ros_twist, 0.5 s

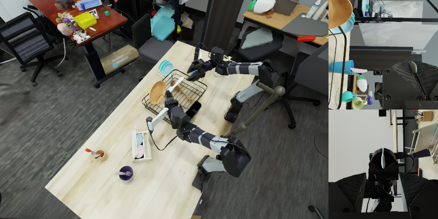R 335 -120 298, 48 88 -1, -1 0 -100, 50. L 372 62 295, 72 -69 -1, 1 0 100, 1. Camera 63 583 1060, 29 -46 -84, -85 -53 0

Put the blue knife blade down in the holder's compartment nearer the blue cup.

right_twist: {linear: {x: 0.001, y: 0.005, z: -0.001}, angular: {x: 0.00, y: 0.00, z: 0.00}}
right_gripper: {position: 0.050}
left_twist: {linear: {x: 0.000, y: 0.002, z: -0.001}, angular: {x: 0.00, y: 0.00, z: 0.00}}
left_gripper: {position: 0.000}
